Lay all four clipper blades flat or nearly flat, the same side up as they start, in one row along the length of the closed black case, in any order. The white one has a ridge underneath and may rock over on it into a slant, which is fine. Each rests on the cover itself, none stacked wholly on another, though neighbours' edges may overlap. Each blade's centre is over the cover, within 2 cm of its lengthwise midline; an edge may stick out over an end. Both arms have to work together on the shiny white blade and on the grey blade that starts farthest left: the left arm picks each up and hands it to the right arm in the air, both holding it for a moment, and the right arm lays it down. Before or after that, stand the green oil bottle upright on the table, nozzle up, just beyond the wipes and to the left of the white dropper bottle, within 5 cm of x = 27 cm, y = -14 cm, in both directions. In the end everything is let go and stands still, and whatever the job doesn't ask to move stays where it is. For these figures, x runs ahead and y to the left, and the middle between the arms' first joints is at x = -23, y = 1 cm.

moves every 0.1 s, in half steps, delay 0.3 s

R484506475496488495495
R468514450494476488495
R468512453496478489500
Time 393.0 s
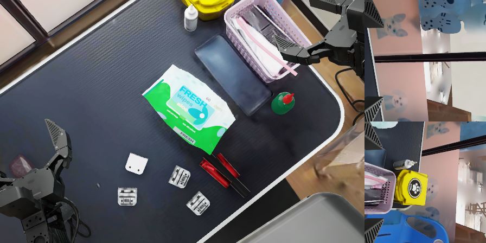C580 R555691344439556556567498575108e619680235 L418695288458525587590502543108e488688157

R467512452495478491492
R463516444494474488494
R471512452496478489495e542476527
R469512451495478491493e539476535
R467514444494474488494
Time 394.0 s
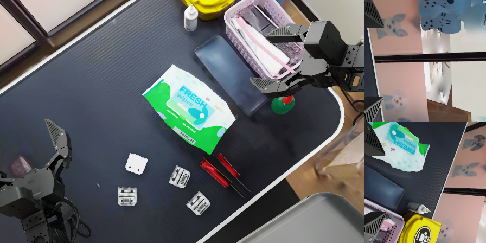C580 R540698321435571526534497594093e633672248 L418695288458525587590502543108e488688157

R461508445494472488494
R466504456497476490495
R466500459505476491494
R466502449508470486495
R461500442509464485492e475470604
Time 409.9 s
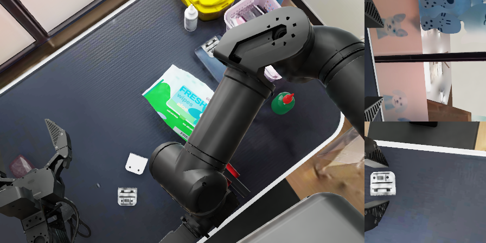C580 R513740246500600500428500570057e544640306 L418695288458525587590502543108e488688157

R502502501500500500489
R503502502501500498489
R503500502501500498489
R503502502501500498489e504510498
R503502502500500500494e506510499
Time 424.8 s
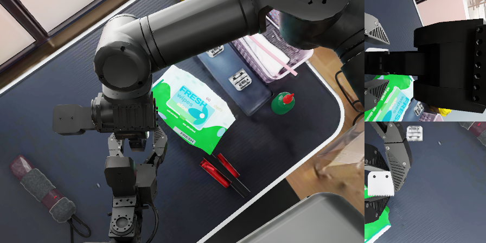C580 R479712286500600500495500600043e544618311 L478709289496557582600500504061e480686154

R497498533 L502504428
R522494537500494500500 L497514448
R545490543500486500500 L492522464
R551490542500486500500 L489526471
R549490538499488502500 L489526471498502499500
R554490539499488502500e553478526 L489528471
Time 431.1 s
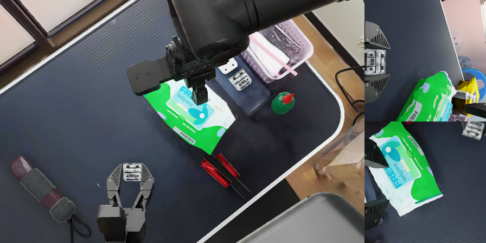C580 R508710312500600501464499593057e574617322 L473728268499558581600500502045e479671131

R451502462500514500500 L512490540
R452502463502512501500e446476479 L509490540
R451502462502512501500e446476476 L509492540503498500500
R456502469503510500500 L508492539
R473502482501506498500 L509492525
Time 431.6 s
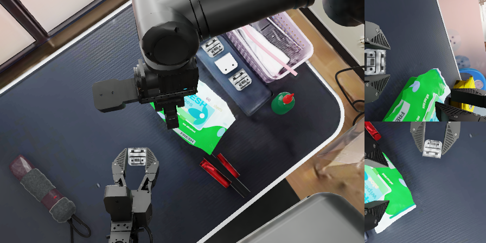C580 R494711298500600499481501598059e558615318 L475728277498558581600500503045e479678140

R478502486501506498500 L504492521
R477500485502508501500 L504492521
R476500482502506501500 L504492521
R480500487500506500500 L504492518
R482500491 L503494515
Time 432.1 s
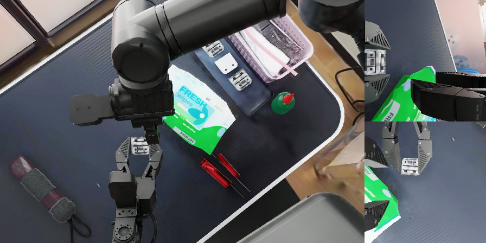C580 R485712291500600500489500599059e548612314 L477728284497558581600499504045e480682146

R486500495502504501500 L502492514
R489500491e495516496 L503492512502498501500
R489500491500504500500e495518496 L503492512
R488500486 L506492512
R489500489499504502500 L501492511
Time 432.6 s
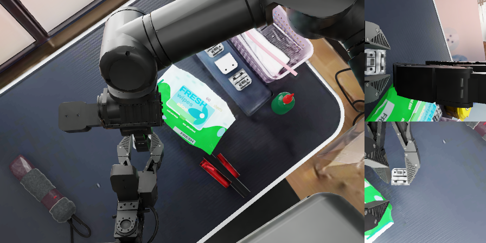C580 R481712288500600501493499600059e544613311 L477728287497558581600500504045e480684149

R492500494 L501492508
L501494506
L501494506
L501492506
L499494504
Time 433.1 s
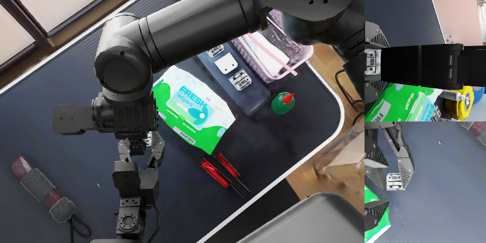C580 R479712286500600500495500600059e543615311 L478728288497558581600500504045e481684150

L500496503
hold
hold
hold
hold
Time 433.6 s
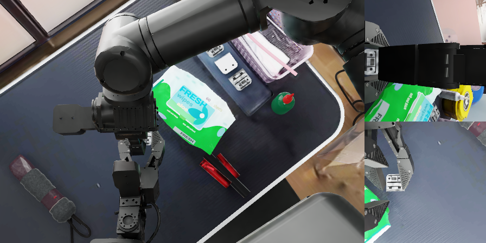C580 R479712286500600500495500600059e543615311 L478727289496558582600500504045e481685151

L499468502
L500444503
L497434508
L496462505
L496470502
L498472499
Re500514500 L497468500
Re500516500 L497474500
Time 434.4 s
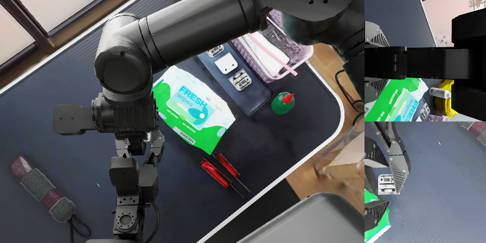C580 R479712286500600500495500600059e543615311 L478717289496557582600500504045e481686152

L497480500
R499498504 L497486500e486500505
R499498504 L497488500e486500502
R499498504 L494490498
L497488498
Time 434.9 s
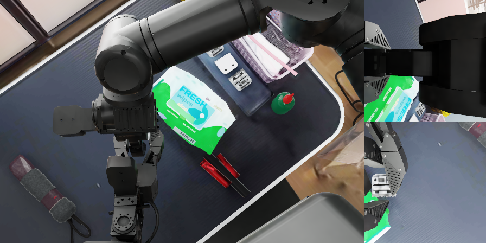C580 R479712286500600500495500600059e543617311 L479711289497557582600500504045e481686154

L498490499
L498492499
L498494499
R500500500500500500494
R500500500500500500494e500510500
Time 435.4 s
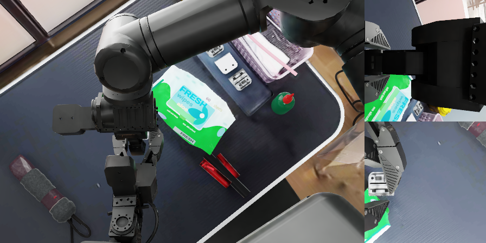C580 R479712286499600500495500600059e543617311 L478708289496557582600500504045e479687155

R500500500500500500489e500510500
R501502498498500499489
R500500500500500500489
R500500500500500500489
R501500498500498500489
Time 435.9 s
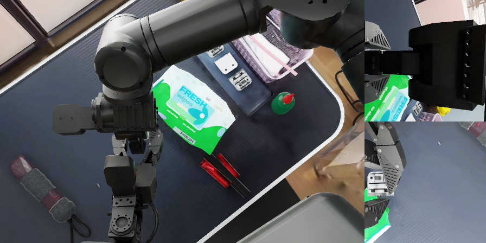C580 R479712286500600500495500600051e544618311 L478707289496557582600500504045e479687156

R500500500501500498489
R502500501501500498494
R500500500500500500494
R500500500500500500494
R500500500500500500504
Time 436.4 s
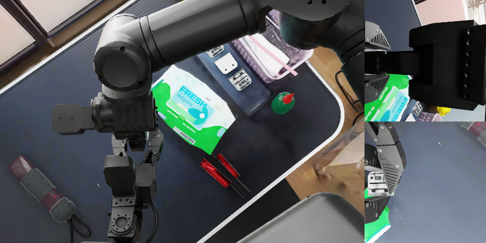C580 R479712286500600500496500600043e543618311 L478707289496557582600500504045e479687156

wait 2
L499500502500500500518
L499500502500500500518
L500502500500500500514
L500502500500500500505
hold
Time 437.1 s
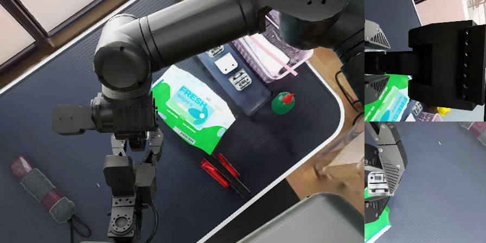C580 R479712286500600500495500600043e543618311 L478707289497557582600500504047e479687156

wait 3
R499500514 L503500470
R498500529 L505502438
R499500534 L504504430
R529498528500494500500 L503504454
R559498522500488500500 L500502477
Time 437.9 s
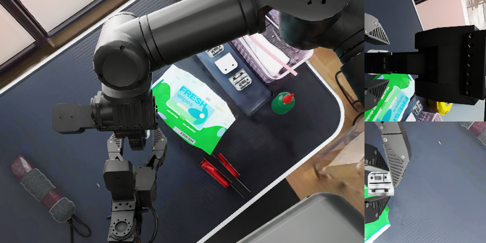C580 R479712288500600500495500600043e544618311 L478707286496557582600500504061e479685152

R568498520500486500500 L500498487
R568498517500484500500 L499498489
R571498516498484499500 L499498489
R569500515498486499500e560484524 L499500489
R568500517500486500500e563480520 L501500488
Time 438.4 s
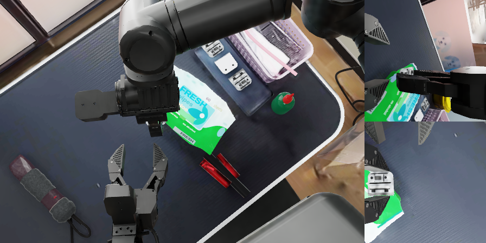C580 R490712295500600501487499599043e554618316 L479708277496557582600500504061e480679141

R570496524502484501500 L501500488
R569496522500486500500 L500498487
R568498517500486500500 L499498489
R569498515500484500500e568478510 L499498489e488488486
R569498515500486500500e569470505 L501500488e487486487
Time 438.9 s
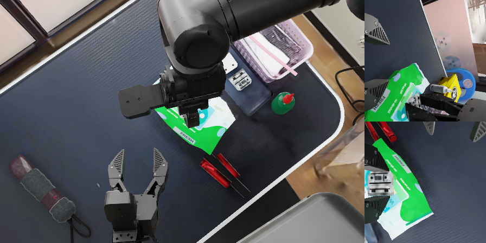C580 R505712299500600500475500597043e568617321 L479708275497557582600500504061e481676138

R570496524503486500500 L500500487
R571500522500486500500 L501500488
R569500518500488500500 L501498488
R568508517500488500500e576476490 L501498488
R569516518500484500500e577474486 L501500488
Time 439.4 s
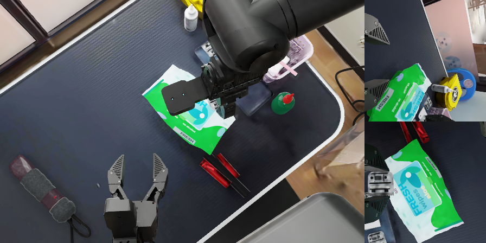C580 R524712304500600500461500592043e588614323 L479708272496557582600500504061e479673134

R569518518501484498500 L501500488
R555536510501484498500 L500500487
R542554507501484498500 L499498489
R539556502498486499500 L500498490
R526534500498492499500 L500498493e485490493
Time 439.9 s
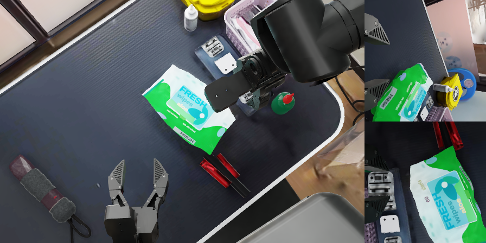C580 R539715309500600500450500587043e606611320 L479708269496557582600500504061e480670131

R516530499500496497500 L499500494e485492493
R504532501 L499500494
R507534500 L499502494
R506528499498498499500 L501500496
R504522501 L500500497
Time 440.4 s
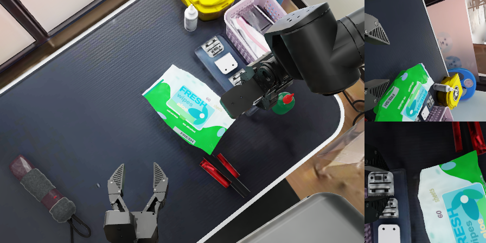C580 R545726310500600501441499581043e611613319 L479707267496557582600500504061e478668129

R506518499 L500498497
R503516500 L500498497
R503514500
R503514500500498500500e504514498 L500498497e486494499
R503514500 Le484494498
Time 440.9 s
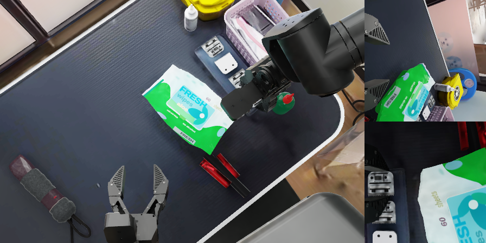C580 R546731310500600500441500581043e610616319 L479708266496557582600500504061e478667128

R504510498
R502504501
hold
hold
hold
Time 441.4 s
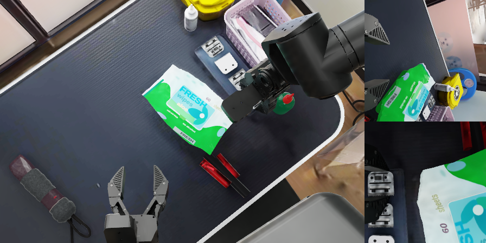C580 R547735310500600500440500580043e610618319 L479707266496557582600500504061e476666127

hold
R500500500500500500514
R500500500500500500509
R500500500500500500506
hold
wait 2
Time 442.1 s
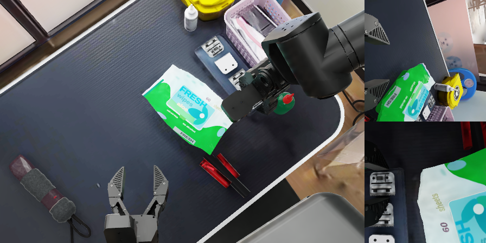C580 R547735310500600500440500580050e610617319 L479707266496557582600500504061e476666127

R502460501
R503420500
R500414503502484501500
R500426503503470502500
R514434498502466501509
R517432498502466501508e570480461
R524446498502468501510e577500453
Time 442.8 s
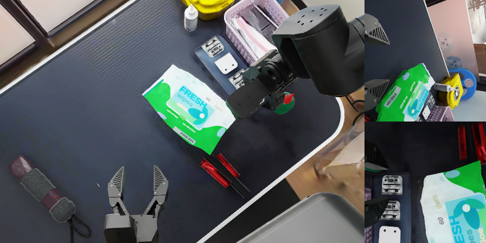C580 R547722310501600500434501575051e616612316 L479707266496557582600500504061e476666127

R525462494499468502507
R533480493499470502508
R535492497500472503505
R523500493499484502500
R517500498499492502500
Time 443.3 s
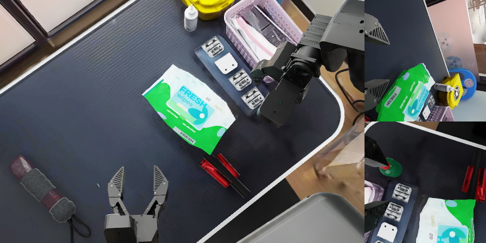C580 R553709309501600500415501553061e631609308 L479707266496557582600500504061e476666127

R520500497500490500500
R517500498500492503500
R515500497499494502500
R514502498500494500500e511510479
R513502500e509504485
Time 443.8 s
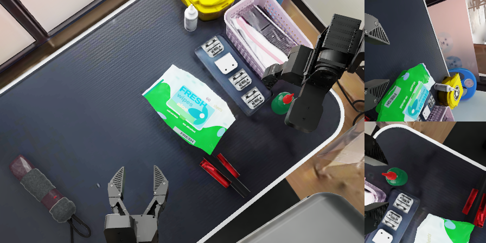C580 R560709308500600500407500536065e645624293 L479707266496557582600500504061e476666127

R514502498500494500500
R515500497498494499500
R510500500
hold
hold
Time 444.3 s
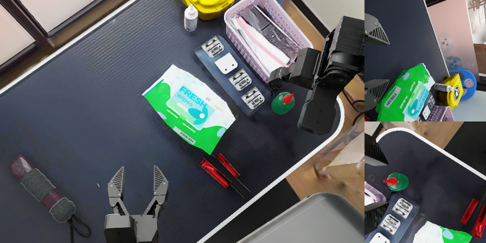C580 R563709307500600500405500531065e648628287 L479707266496557582600500504061e476666127

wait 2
R501530498
R502560497
R506546492
R506548495
R501562498
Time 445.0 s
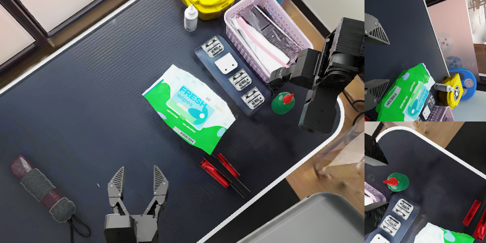C580 R563711308499600501405499530065e649628286 L479707266496557582600500504061e476666127

R508546496
R508548493500498497494
R502558497500498500494
R512548494498498496490
R511520496498498496489e489500511
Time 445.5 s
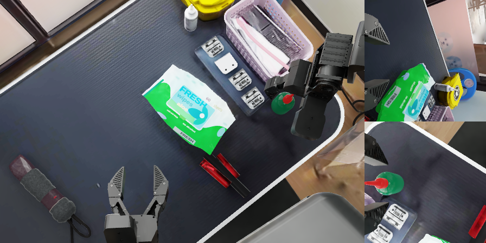C580 R563725308499600501405499531065e644623295 L479707266496557582600500504061e476666127

R505504496500500497489e505512494
R501502498500502500489
R500502497500500500489
R500500497500500500489
R500500497500500500489
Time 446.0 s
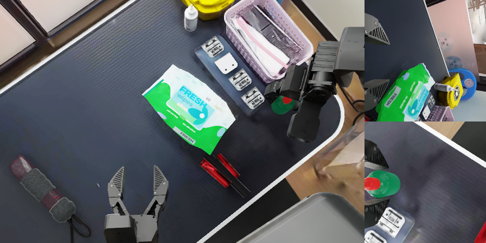C580 R564732307500600500405500530052e638618301 L479707266496557582600500504061e476666127

R500500497500500500494
R498500499500500500494
R498454499500498500494
R500410500499500502504
R485432509502502507500
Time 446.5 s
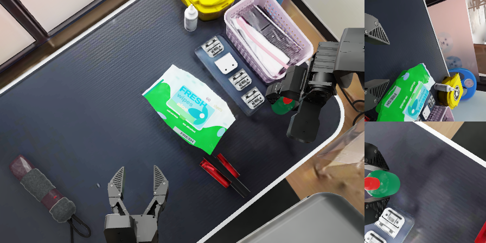C580 R564732307500600501405500530045e639619300 L479707266496557582600500504061e476666127

R485474513504502505500e509506489
R496496505
hold
hold
hold
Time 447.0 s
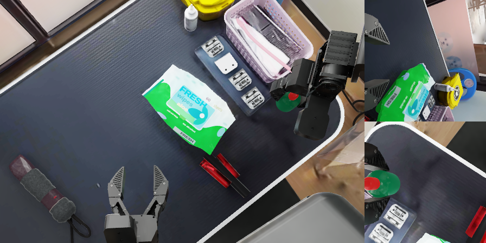C580 R564721307500600500404500530045e646624291 L479707266496557582600500504061e476666127

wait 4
R490458507500506500500
R480416513500512500500
R453420525502512504500
R440446532502510504500
R447464533504504501500
R448478538504504498500
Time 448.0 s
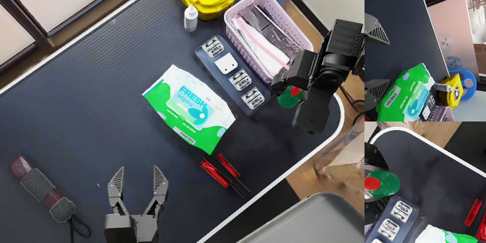C580 R562712308501600498406501535045e645623293 L479707266496557582600500504061e476666127

R441490538501506498500
R445494539504504498500e430462552
R447498533501504498500e435484541
R440502529498506499500
R442500533500506500500
